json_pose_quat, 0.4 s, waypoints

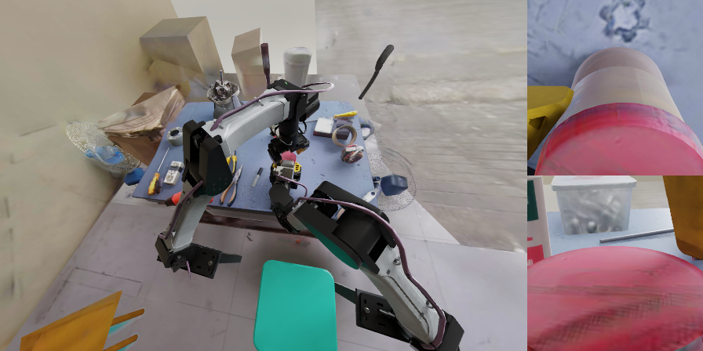R 392 44 51, 100 -1 1, -1 -100 1, 57. L 400 43 93, 1 -1 -100, 63 -78 2, 76. Camera 60 -2 568, 45 21 -87, 23 -97 -12
{"right": {"position": [0.392, 0.044, 0.051], "rotation": [0.005, 0.705, 0.000, 0.709], "gripper": 0.057}, "left": {"position": [0.400, 0.043, 0.093], "rotation": [0.008, 0.942, 0.335, 0.004], "gripper": 0.076}}

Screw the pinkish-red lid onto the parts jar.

{"right": {"gripper": 0.042}, "left": {"position": [0.400, 0.044, 0.090], "rotation": [0.003, 0.943, 0.333, 0.004]}}
